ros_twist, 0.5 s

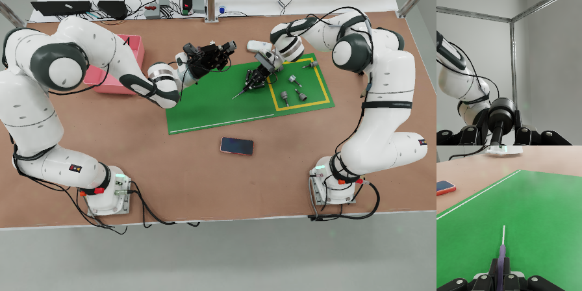R 470 -160 18, -54 73 -42, 80 59 0, 10. L 423 -46 366, 14 -83 54, -4 54 84, 32. Camera -174 26 1018, 31 -2 -95, -4 -100 1

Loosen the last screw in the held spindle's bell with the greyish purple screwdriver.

right_twist: {linear: {x: 0.003, y: -0.014, z: 0.122}, angular: {x: -0.08, y: 0.02, z: -0.08}}
right_gripper: {position: 0.000}
left_twist: {linear: {x: 0.000, y: -0.001, z: 0.000}, angular: {x: -0.08, y: 0.50, z: -0.32}}
left_gripper: {position: 0.000}
